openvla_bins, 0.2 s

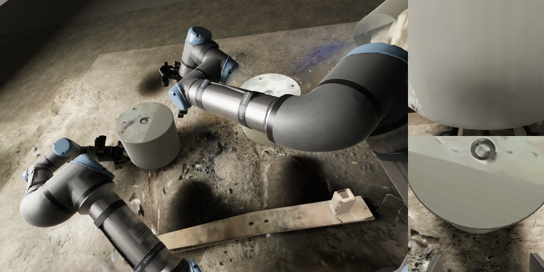R -96 -105 945, -27 64 72, -8 -76 64, 88. L -315 82 1133, 99 -1 14, 10 76 -64, 56. Camera 848, -24 -60 -76

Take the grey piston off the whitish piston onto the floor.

127 122 121 128 128 128 255 127 128 128 128 128 128 162
